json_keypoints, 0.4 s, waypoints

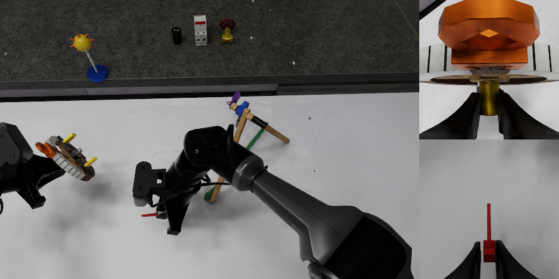R 251 72 99, -21 48 -85, 97 1 -24, 9. L 339 284 160, 46 -55 -70, -78 -63 -3, 16. Camera 91 -23 710, 48 -2 -88, -5 -100 0
{"right": {"points": [277.0, 15.1, 201.8, 237.3, 72.0, 102.8, 265.6, 72.3, 96.0]}, "left": {"points": [283.7, 349.7, 243.8, 325.3, 272.8, 159.7, 353.1, 295.1, 160.6]}}

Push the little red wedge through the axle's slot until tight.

{"right": {"points": [265.4, -15.2, 233.0, 238.6, 53.8, 138.0, 254.7, 45.4, 129.5]}, "left": {"points": [283.9, 349.5, 244.0, 331.4, 277.5, 160.0, 347.0, 290.1, 160.5]}}
